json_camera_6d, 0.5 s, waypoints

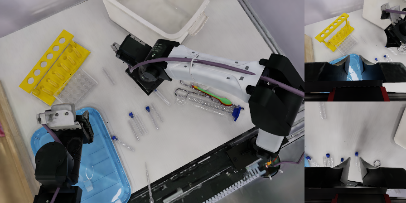R -4 -55 738, -19 4 98, 69 -70 16, 31. L -203 36 620, -7 -82 56, 100 -7 2, 34. Camera 757, 1 -21 -98
{"right": {"position": [-0.004, -0.055, 0.738], "rotation": [-0.695, -0.711, -0.103, 0.693, -0.701, 0.165], "gripper": 0.031}, "left": {"position": [-0.203, 0.036, 0.620], "rotation": [-0.023, -0.564, -0.825, 0.997, -0.071, 0.021], "gripper": 0.034}}

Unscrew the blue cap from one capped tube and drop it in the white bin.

{"right": {"position": [0.002, -0.054, 0.764], "rotation": [-0.678, -0.734, -0.038, 0.722, -0.675, 0.149], "gripper": 0.030}, "left": {"position": [-0.203, 0.036, 0.620], "rotation": [-0.023, -0.565, -0.825, 0.997, -0.071, 0.021], "gripper": 0.034}}
